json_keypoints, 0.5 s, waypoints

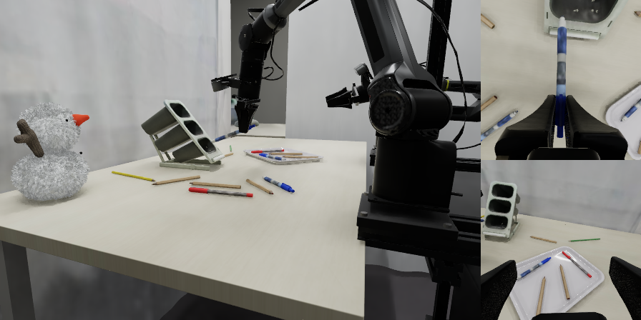R 178 -275 197, 97 13 -22, 16 -98 15, 100. L 361 27 125, 17 -11 -98, 18 -97 14, 11. Camera 43 771 181, 40 -90 -18, -91 -40 0
{"right": {"points": [62.2, -289.7, 223.5, 168.7, -216.1, 188.4, 188.0, -333.0, 206.2]}, "left": {"points": [340.6, 40.1, 242.2, 364.1, 11.6, 127.0, 358.4, 41.6, 122.5]}}

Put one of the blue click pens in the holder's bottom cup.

{"right": {"points": [62.2, -289.7, 223.5, 168.8, -216.1, 188.5, 188.0, -333.0, 206.3]}, "left": {"points": [386.1, 38.0, 217.5, 406.6, 8.2, 102.4, 402.5, 31.2, 98.2]}}
